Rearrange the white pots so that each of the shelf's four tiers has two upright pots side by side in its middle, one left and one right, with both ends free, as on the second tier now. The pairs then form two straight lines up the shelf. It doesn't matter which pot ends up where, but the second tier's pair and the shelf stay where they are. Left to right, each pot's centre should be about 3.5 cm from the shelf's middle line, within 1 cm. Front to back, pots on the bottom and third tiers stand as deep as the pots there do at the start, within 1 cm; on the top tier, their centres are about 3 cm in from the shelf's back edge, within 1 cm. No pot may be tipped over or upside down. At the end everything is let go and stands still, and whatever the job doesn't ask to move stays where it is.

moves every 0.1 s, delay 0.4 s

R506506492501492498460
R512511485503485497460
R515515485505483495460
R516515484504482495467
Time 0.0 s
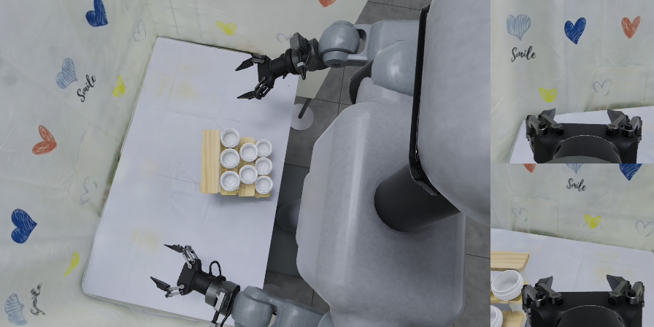C579 R492702350418557494493500600090e642635337 L440704226410528533535502594090e589680170

R515514483504482496478
R516515485504482495489
R515514483504482495500
R514514484504482496500
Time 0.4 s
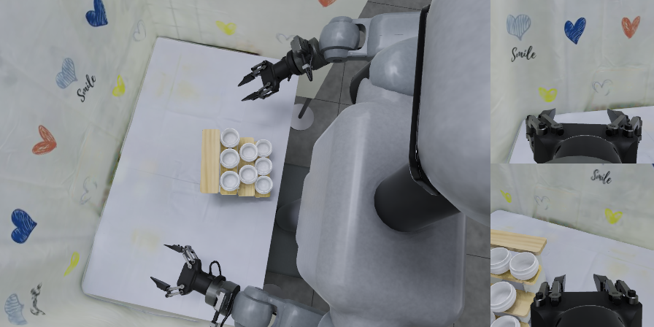C579 R497706344423560480473497596043e641629342 L440704226410528533535502594090e589680170

R514514482504482496500
R515514483504482495500
R514513482504481495500
R514514483504481496500
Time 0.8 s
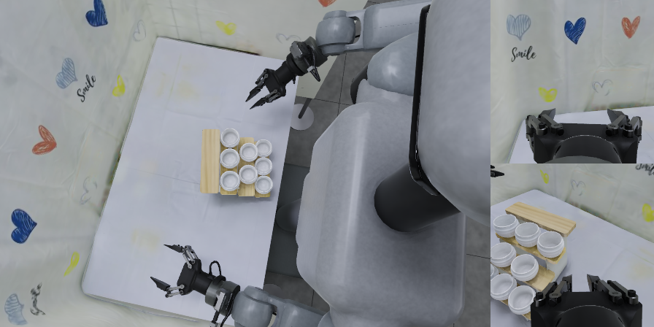C579 R502711337432566467451494587027e638624350 L440704226410528533535502594090e589680170

R514514482504481496500
R515514482503482496500
R515513480503481496500
R516514481504481495500
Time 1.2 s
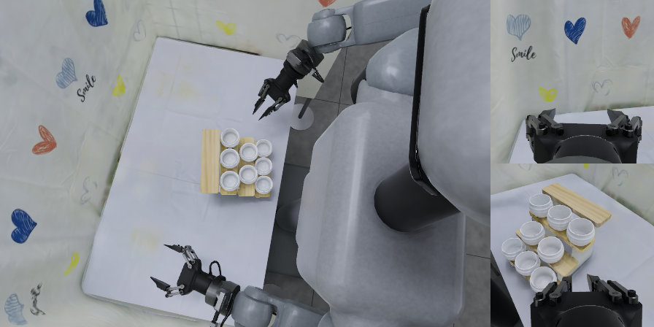C579 R510717329449572453428494569027e631621361 L440704226410528533535502594090e589680170

R509508487502489497500
R508507489501491498500
R510509489502489497500
R510509488502488497500
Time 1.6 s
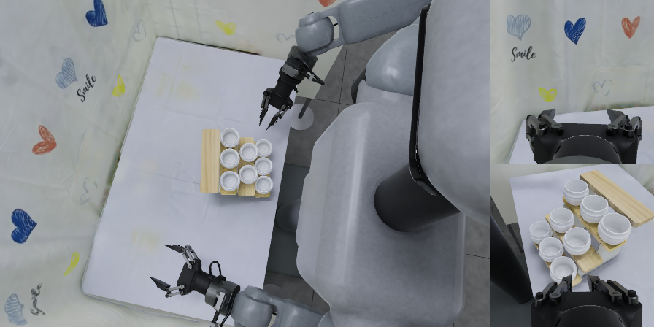C579 R516723322467577446412495547027e622619371 L440704226410528533535502594090e589680170

R506505492501493498500
R505505494501494498500
R505506495501494498500
R504506495501494499500
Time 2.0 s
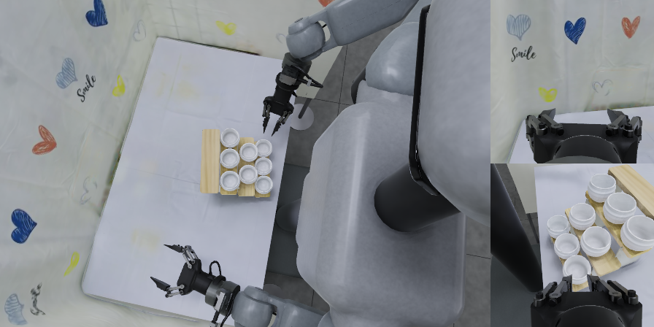C579 R519726318478580444406497533027e615618377 L440704226410528533535502594090e589680170

R503506496501495499500
R502505496501495499500
R502505496501495499500
R503505496501495499500
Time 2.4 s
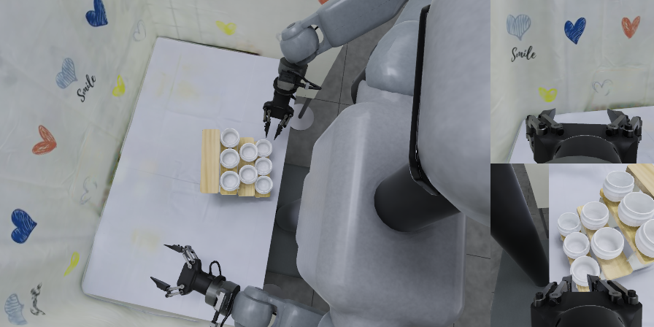C579 R522728316485581444403499525027e609618381 L440704226410528533535502594090e589680170

R502503498501497499500
hold
hold
hold
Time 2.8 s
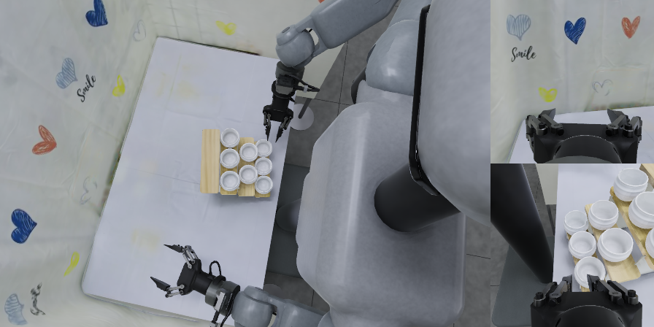C579 R523730314489582444402500519027e604618384 L440704226410528533535502594090e589680170

hold
R500510492
R501520483
R503521483
R503518486
R501513491499499500486
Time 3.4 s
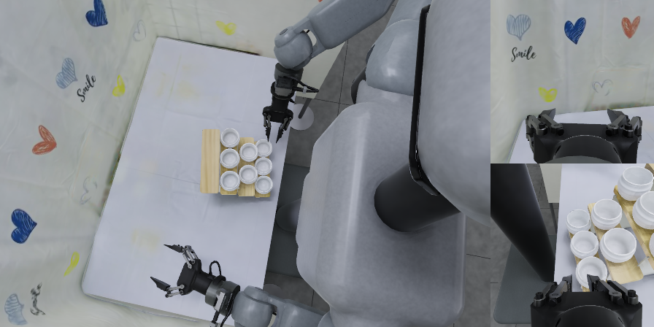C579 R523731313491583444401500517027e601618386 L440704226410528533535502594090e589680170

R502509493499499500486
R501505497500500500477
R502502499500500499484
R501501500500500499491
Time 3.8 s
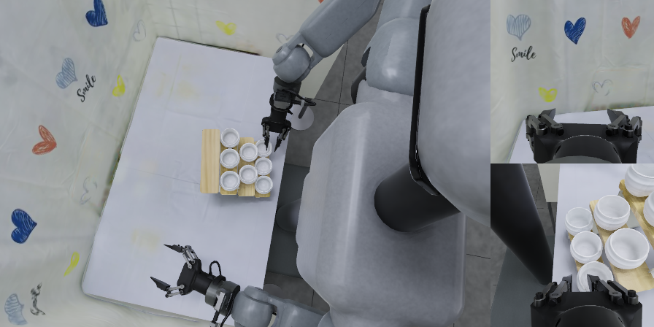C579 R522738308490583444401500517027e591617390 L440704226410528533535502594090e589680170

R501501500500500500491
R501501501500500500492
R504497502
R506494503
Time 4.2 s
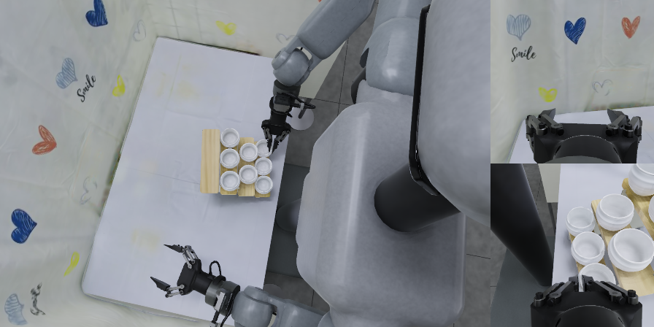C579 R522740306491582444401500517009e586617392 L440704226410528533535502594090e589680170

R506485503
R508478503
R506465502
R504455502
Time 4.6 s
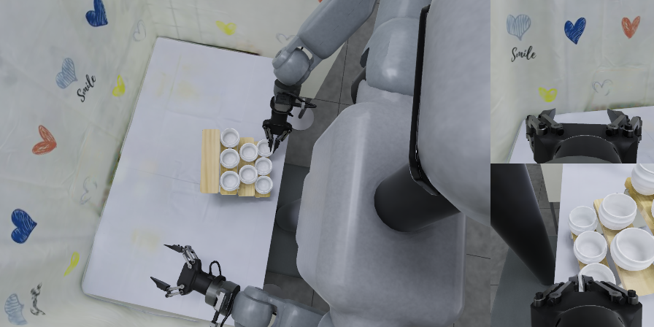C579 R524740307492582444401501516009e587617391 L440704226410528533535502594090e589680170

R497452502
R494454501
R494473501
R495491501
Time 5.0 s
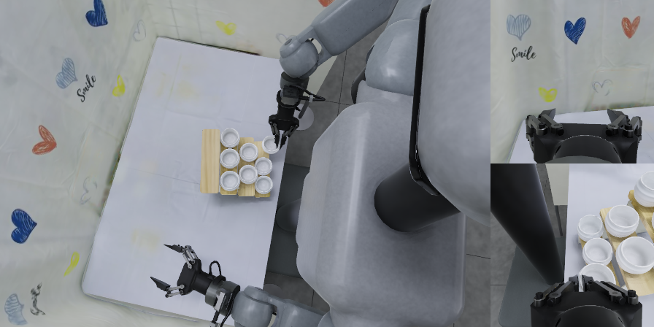C579 R528729308493582443401502515009e604617384 L440704226410528533535502594090e589680170

R498499501
R498499501
R498499501
R498499500
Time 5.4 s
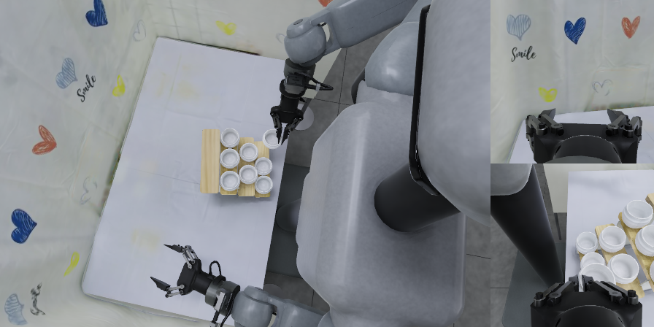C579 R528715308491582444401501516009e615618377 L440704226410528533535502594090e589680170

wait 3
R491480494
R483461489
R474465485
R470477484
R473483484
R471489483
R469495482
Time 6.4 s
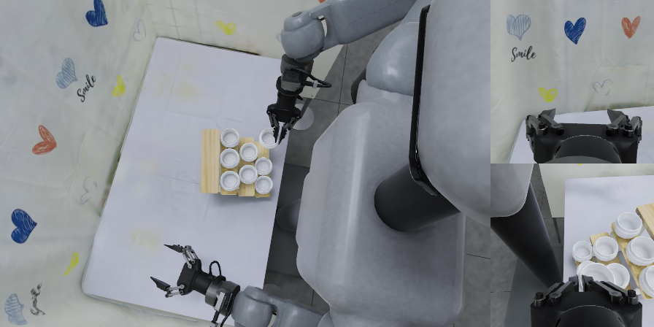C579 R523706305491582443402502518009e612619379 L440704226410528533535502594090e589680170

R471498482
R472500481
R471501482
R472502482
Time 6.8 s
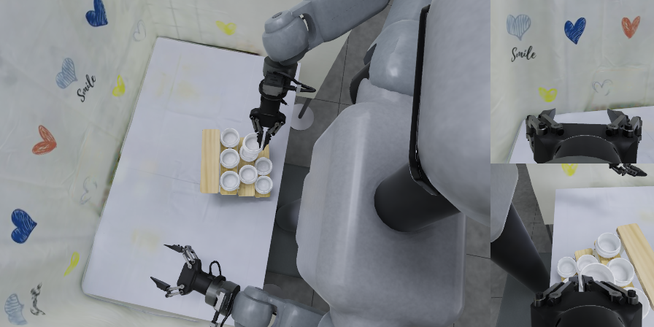C579 R511700299489582443402500519009e596620388 L440704226410528533535502594090e589680170

R471504482
R473506483
R478506486
R484505489
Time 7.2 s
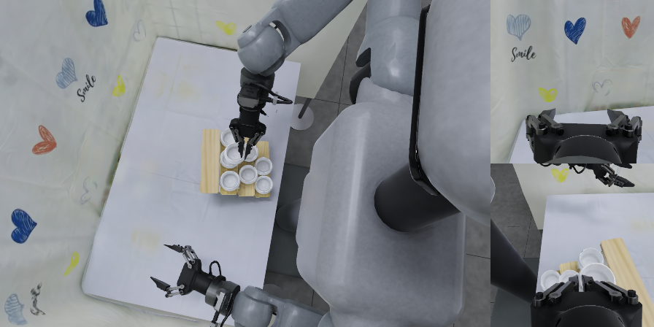C579 R498699291490582443402500518009e573616394 L440704226410528533535502594090e589680170

R487507492
R490509493
R492508494e479492496
R494507495e482491496
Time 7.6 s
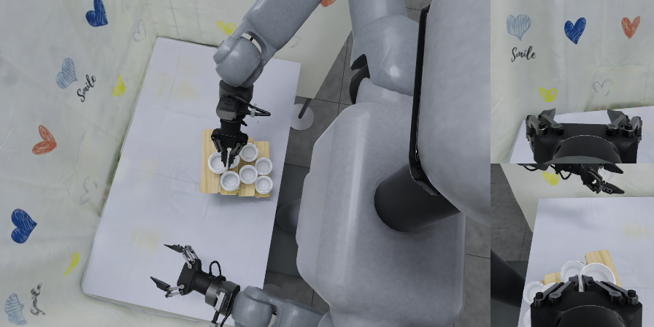C579 R487700286490582443402500517009e554611394 L440704226410528533535502594090e589680170

R495506498
R497505498
R498506499
R500508499
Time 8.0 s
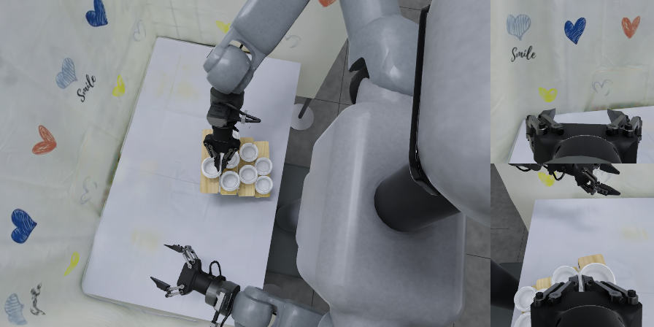C579 R483703283490582443401500517009e546610393 L440704226410528533535502594090e589680170

R501509500e491493497
R502507500e492491497
R501503501501500499518
R500500500501500500518
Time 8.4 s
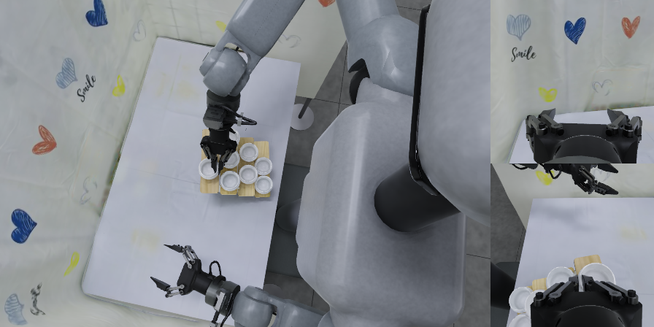C579 R481704282490582444401500517009e542608392 L440704226410528533535502594090e589680170

R500501501501500500515
R501501500500499500505
hold
hold
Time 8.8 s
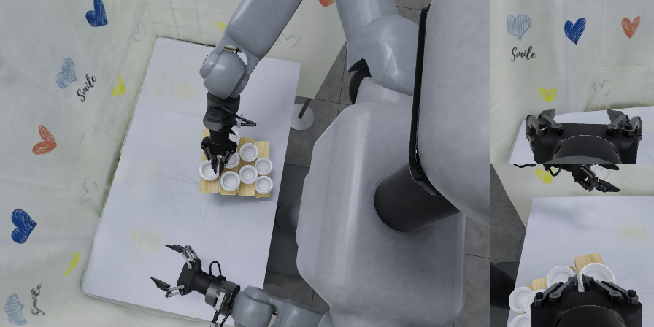C579 R481706282490582444402500517016e541606392 L440704226410528533535502594090e589680170

hold
hold
R502485510
R504470520
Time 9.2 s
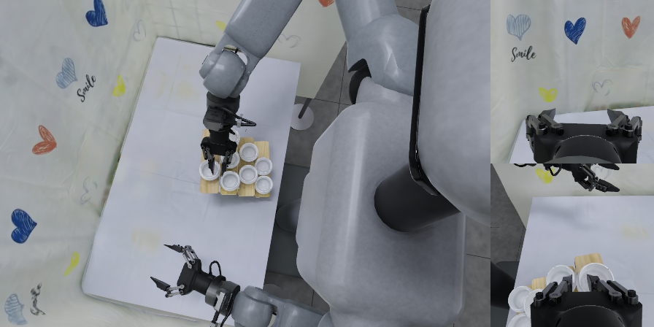C579 R481706282491582444401500517026e540606392 L440704226410528533535502594090e589680170

R501472521
R501481518
R508496522
R513507528e540512503
R514510528e539514502
R512510527
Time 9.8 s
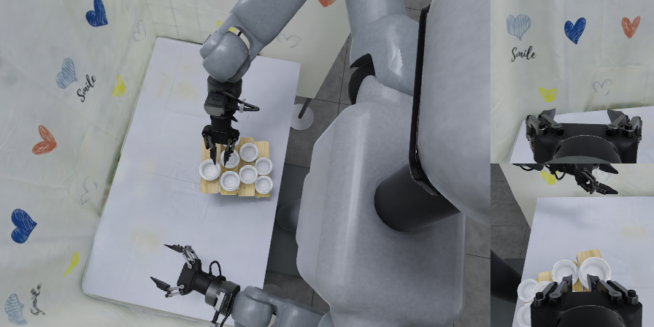C579 R483698288492583444401501516026e550606394 L440704226410528533535502594090e589680170

R511512527
R511512525
R507507515
R505506512
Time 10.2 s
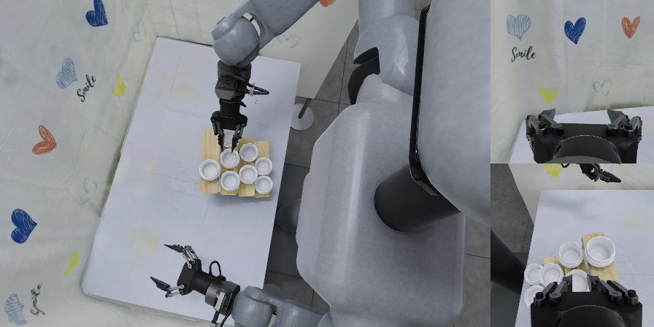C579 R489700299492583444401500515026e565610395 L440704226410528533535502594090e589680170

R506507513
R506507513
R506506510
R505505508
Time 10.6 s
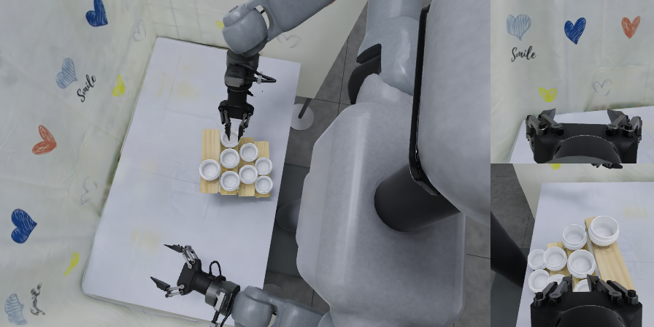C579 R493704307491582444401500516026e576616394 L440704226410528533535502594090e589680170

R504504507
R503503506
R503503506
R502502506
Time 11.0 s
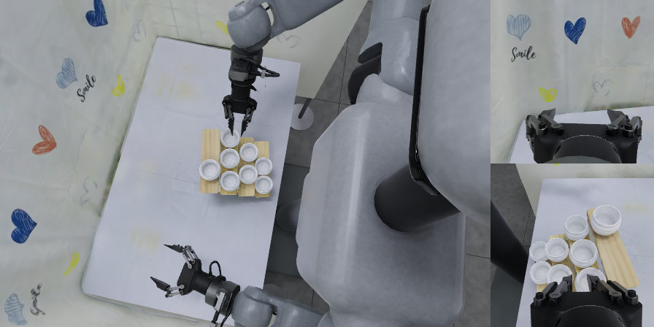C579 R495706312491582444401500516026e582620393 L440704226410528533535502594090e589680170

R502502506
R501501504
hold
hold
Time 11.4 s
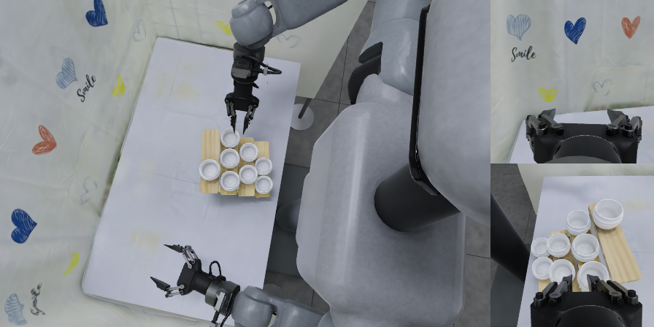C579 R496708314491582444401500516026e585621392 L440704226410528533535502594090e589680170

hold
hold
hold
hold
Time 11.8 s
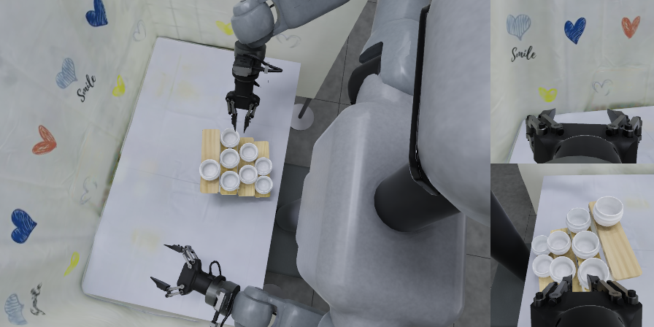C579 R497708316491582444401500516026e585622392 L440704226410528533535502594090e589680170

R499510493
R498520486
R503523484
R504520487
R503514491501499498487
R503510493501499498487
R502506496501499499477
R503503499500500499484
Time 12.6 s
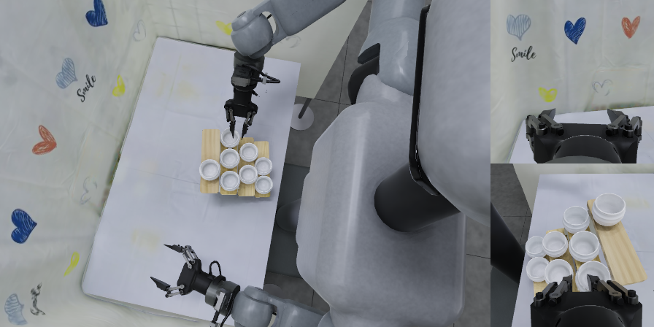C579 R495715311489582444402499517026e580618393 L440704226410528533535502594090e589680170

R502502499500500499492
R502502500500500499492
R502502500500500500492
R504498501
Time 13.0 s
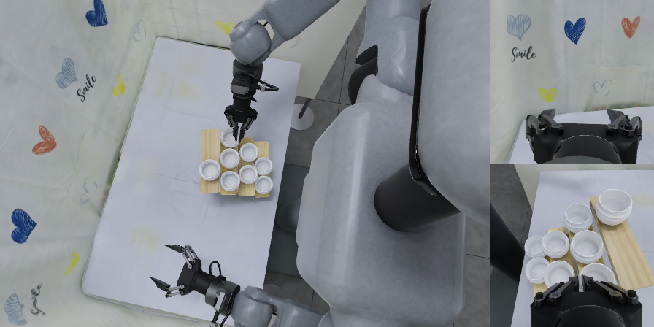C579 R495718309491583444401500517009e574616394 L440704226410528533535502594090e589680170

R506495502
R505485501
R502475501
R496467499
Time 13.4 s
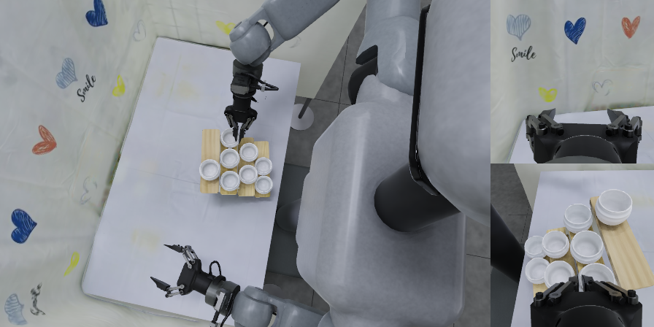C579 R496718309491583444401500517009e575616394 L440704226410528533535502594090e589680170

R492463497
R493476497
R495490499
R498498500
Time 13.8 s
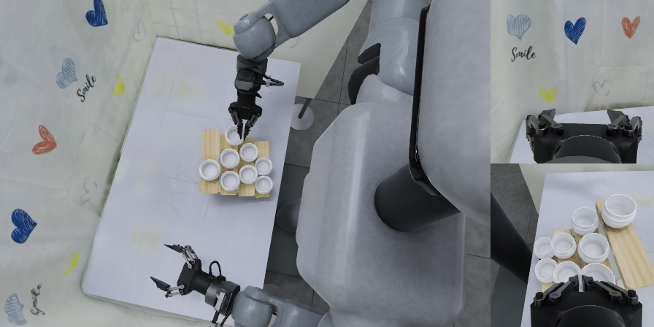C579 R499712310492583445401502516009e582619393 L440704226410528533535502594090e589680170

R498498500
R498498500
R498498500
hold
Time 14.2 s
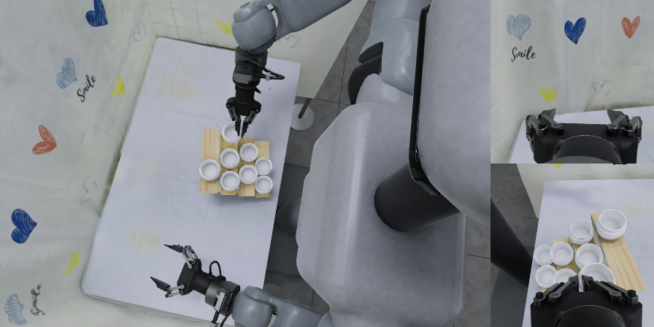C579 R497705309491583444401501517009e584621392 L440704226410528533535502594090e589680170

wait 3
R490496493
R479492487
R476497486
R480502487
R487504489
R491506491
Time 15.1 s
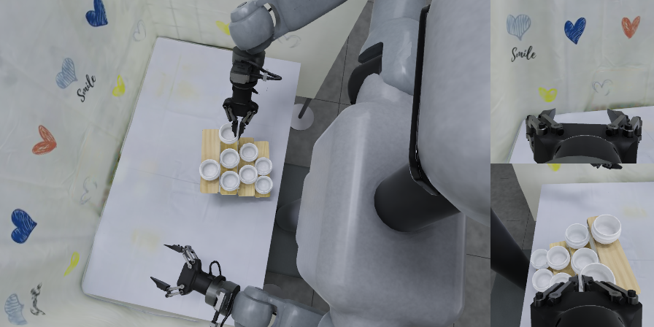C579 R495703308490582444402500518009e582620392 L440704226410528533535502594090e589680170

R492507493
R493507494
R494506495
R496505496
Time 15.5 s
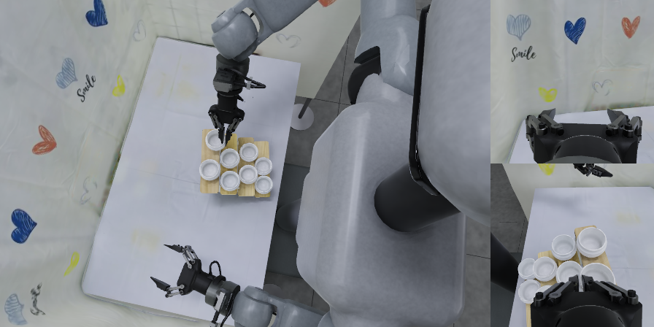C579 R485702302490582444402500518009e565610395 L440704226410528533535502594090e589680170

R497504497
R498505498
R499506499
R500507499
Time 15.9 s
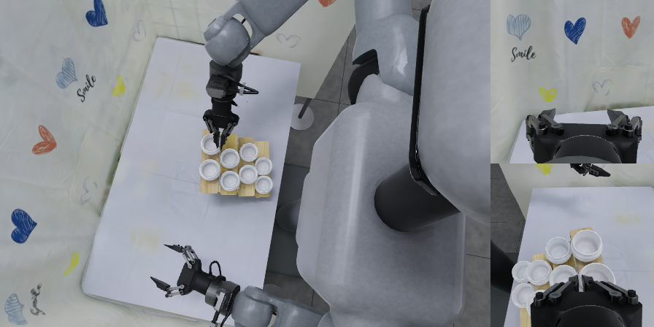C579 R482704300490582444402500517009e558607395 L440704226410528533535502594090e589680170

R501506500
R502503500500499499518
R502502500500500499519
R501502500500500499515
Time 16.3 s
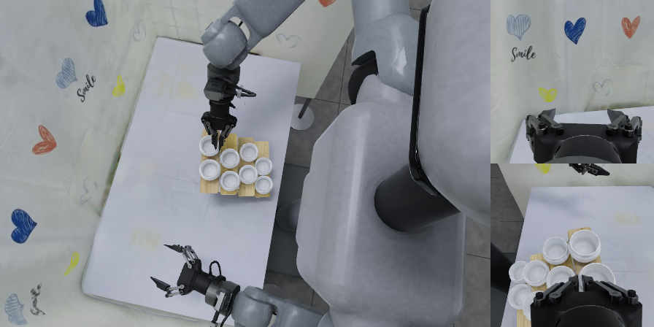C579 R481705300490582444401500517009e555606394 L440704226410528533535502594090e589680170

R501502500500500499505
R502502500
R502501500
hold
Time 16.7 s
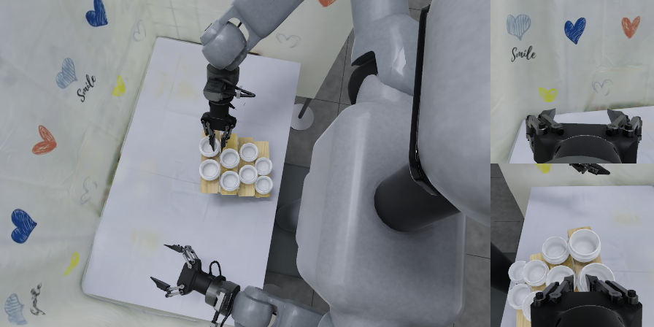C579 R481706299490582444401500517024e554606394 L440704226410528533535502594090e589680170

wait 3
R502485510
R503470520
R502471512
R506480500500501503500
R516499493
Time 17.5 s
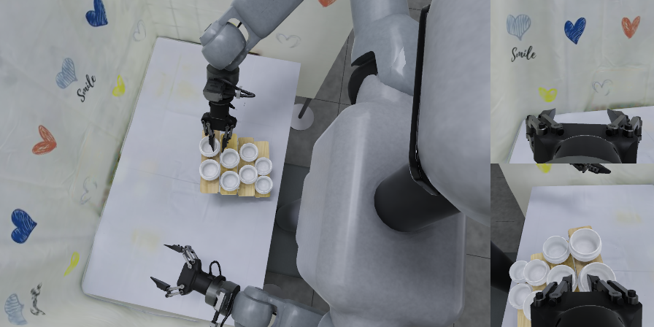C579 R482706300492583444401502516026e555606394 L440704226410528533535502594090e589680170

R517511492
R518516493
R512509496
R508507497
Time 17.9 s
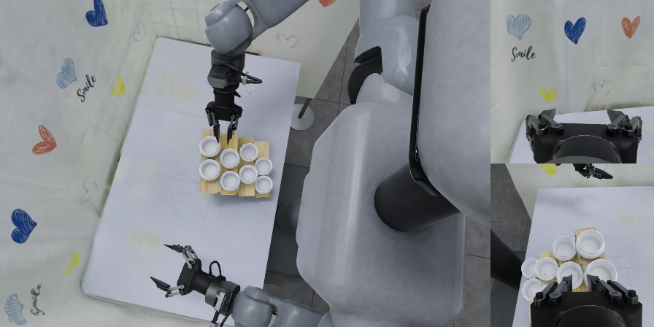C579 R485698304492583445401502516027e565609395 L440704226410528533535502594090e589680170

R508509497
R510510496
R508508497
R506506498
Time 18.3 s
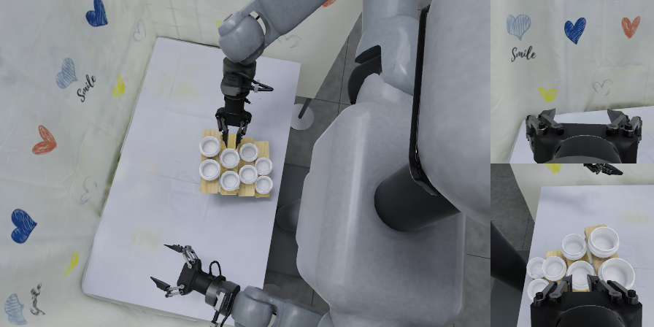C579 R491703301491583445401501516027e569612395 L440704226410528533535502594090e589680170

R504505498
R504504498
R505504498
R505505498
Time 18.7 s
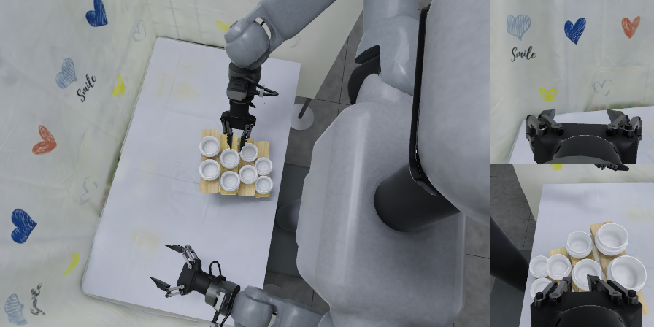C579 R494706300491583445401501516027e571613395 L440704226410528533535502594090e589680170

R503503498
R501501499
hold
hold
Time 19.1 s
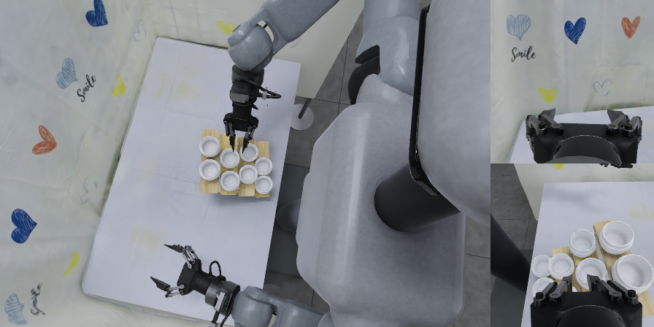C579 R496708300491583445401501516027e571614395 L440704226410528533535502594090e589680170

hold
R499510493
R499519486499501500500
R503522486
R503520489
R502514492501499499487
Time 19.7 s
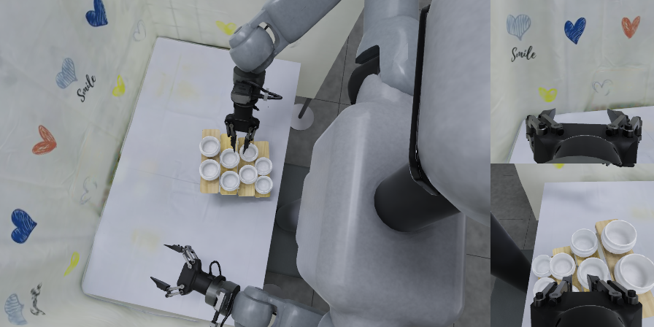C579 R496709299491583444401500517027e570614395 L440704226410528533535502594090e589680170

R503510494501499499487
R502505497500499500477
R501502499500499500484
R500501501500500500491
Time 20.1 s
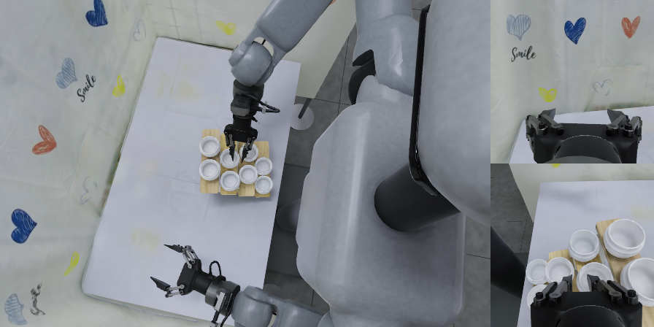C579 R495716294490582444402500518025e560610395 L440704226410528533535502594090e589680170

R500501501500500500491
R500501501500500500491
R501498502
R502495504
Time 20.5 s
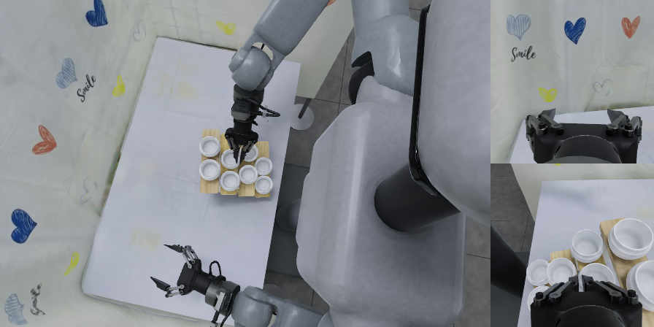C579 R496718292491582444401500517009e557609395 L440704226410528533535502594090e589680170

R500495509
R498496511
R496498512
R496498508
R496499506
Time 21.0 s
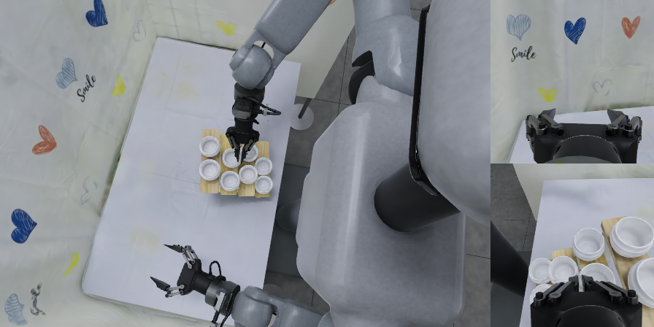C579 R497717294492582444401501516009e559610395 L440704226410528533535502594090e589680170

R497500506
R497500507
R497500505
R496501502
